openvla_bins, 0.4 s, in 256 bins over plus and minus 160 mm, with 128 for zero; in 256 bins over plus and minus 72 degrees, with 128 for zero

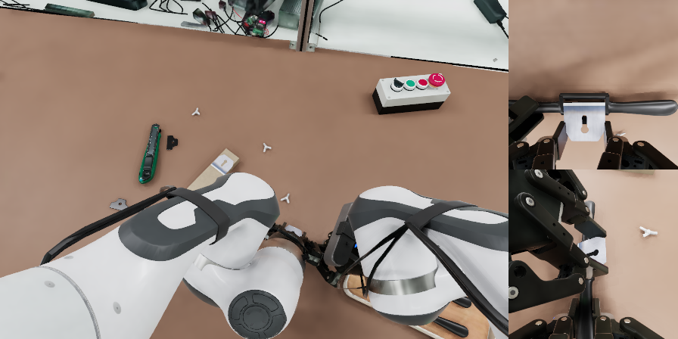R 137 181 755, -51 15 85, 44 -80 41, 19. L 86 137 755, 24 -11 97, -89 -41 17, 44. Camera 771, 0 -46 -89

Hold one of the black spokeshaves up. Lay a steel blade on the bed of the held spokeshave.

128 128 128 128 128 128 0 129 129 134 127 127 129 14
